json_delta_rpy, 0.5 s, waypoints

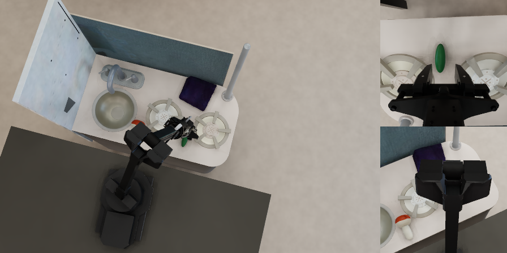R 225 -131 56, 1 -1 -100, 10 100 -1, 36. Camera 39 -179 1296, 17 3 -98, 19 -98 1

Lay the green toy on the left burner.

{"arm": {"position": {"x": -7.3, "y": -6.5, "z": -42.3}, "rotation": {"roll": 0.1, "pitch": 0.6, "yaw": 0.5}, "grip": 0.60}}
